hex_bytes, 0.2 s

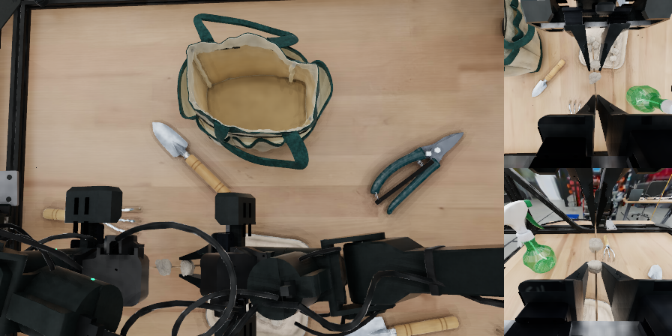R -130 596 -57, -91 41 0, -1 0 100, 17. L -192 549 -55, 30 96 -1, 0 -1 -100, 1. Camera 706, -8 99 12, 100 8 0

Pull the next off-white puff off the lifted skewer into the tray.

7857FB7B2807805802DC380A8058008018017F2FFF
